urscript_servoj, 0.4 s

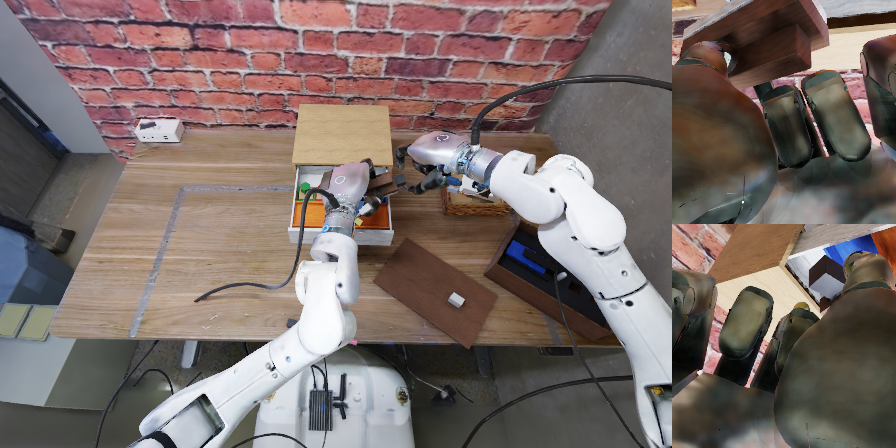R joints -31 -54 -19 -116 -28 2 40, 599 -150 288, 12 43 -90, -91 -32 -27, 43, tips 40 -135 242, 41 -190 243, 32 -140 150, 53 -143 143, 67 -149 120. L joints 37 10 54 -117 72 61 -24, 589 -80 278, 51 -53 -68, 85 40 34, 16, tips -4 152 235, -5 181 234, 4 149 142, 22 154 133, 41 162 118. Camera 148 3 833, 52 0 -85, 1 -100 0
servoj([-0.5426, -0.9397, -0.3363, -2.0180, -0.4809, 0.0365, 0.6940]) # right
rq_move(140) # right
set_thumb([0.040, -0.135, 0.242]) # right
set_index([0.041, -0.190, 0.243]) # right
set_middle([0.032, -0.140, 0.150]) # right
set_ring([0.053, -0.143, 0.143]) # right
set_little([0.067, -0.149, 0.120]) # right
servoj([0.6501, 0.1659, 0.9390, -2.0401, 1.2638, 1.0565, -0.4165]) # left
rq_move(211) # left
set_thumb([-0.004, 0.152, 0.235]) # left
set_index([-0.005, 0.181, 0.234]) # left
set_middle([0.004, 0.149, 0.142]) # left
set_ring([0.022, 0.154, 0.133]) # left
set_little([0.041, 0.162, 0.118]) # left

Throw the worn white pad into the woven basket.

servoj([-0.4883, -0.8944, -0.4004, -1.9480, -0.5051, 0.0575, 0.6905]) # right
rq_move(143) # right
rq_move(255) # left
set_thumb([-0.005, 0.152, 0.235]) # left
set_index([-0.005, 0.180, 0.234]) # left
